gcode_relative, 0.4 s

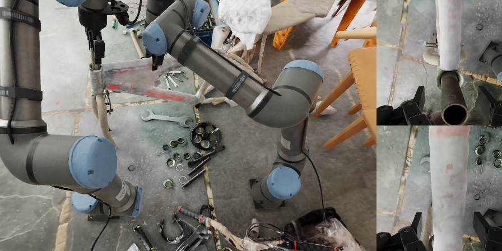R 456 110 441, -11 24 -96, -92 -39 0, 64. L 389 278 556, -12 30 -95, -93 -38 0, 66. Camera -176 7 1078, 47 -3 -88, -7 -100 0

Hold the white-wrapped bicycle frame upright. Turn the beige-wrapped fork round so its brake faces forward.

T1 G91 G1 X-0.1 Y0.1 Z0.4 A0.0 B0.0 C0.0 S0.0
T2 G91 G1 X-0.2 Y0.1 Z-0.4 A0.0 B0.0 C0.0 S0.0
